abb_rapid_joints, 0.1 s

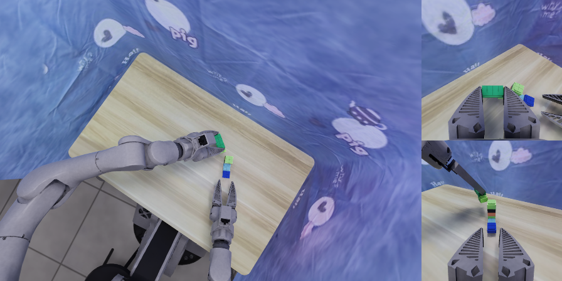R joints -100 -11 -5 -140 1 -56 9, 466 -139 67, 76 24 -61, 30 -95 0, 46. L joints 22 32 53 -99 -69 66 16, 609 -35 123, 44 -43 -79, -70 -72 0, 61. Camera 498 -51 1012, 11 5 -99, 43 -90 0
T_ROB_R: MoveAbsJ [-100.0,-10.8,-4.7,-140.3,1.3,-55.9,9.5], vmax, fine, tool0;
T_ROB_R: g_MoveTo 45.9;
T_ROB_L: MoveAbsJ [21.7,31.7,52.8,-98.6,-69.0,65.7,15.6], vmax, fine, tool0;
T_ROB_L: g_MoveTo 61.3;

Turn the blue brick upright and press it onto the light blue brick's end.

T_ROB_R: g_MoveTo 45.2;
T_ROB_L: MoveAbsJ [16.7,32.2,55.7,-99.8,-67.1,66.6,7.4], vmax, fine, tool0;
T_ROB_L: g_MoveTo 55.1;
